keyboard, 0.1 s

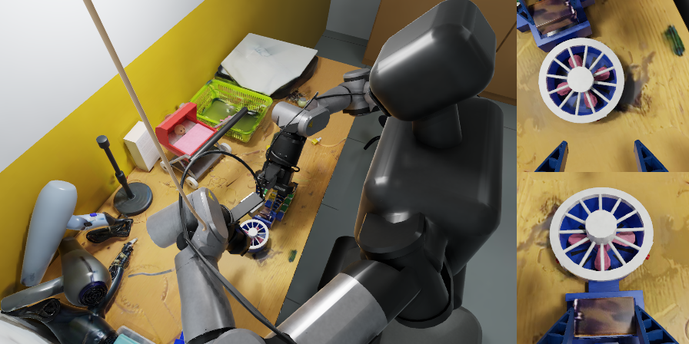R 21 806 459, -29 78 -55, -89 0 46, 41. L -45 744 333, 32 90 28, 67 0 -75, 45. Camera 866, 0 81 59, 100 0 0

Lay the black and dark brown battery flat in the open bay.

R> d1 f2 x41
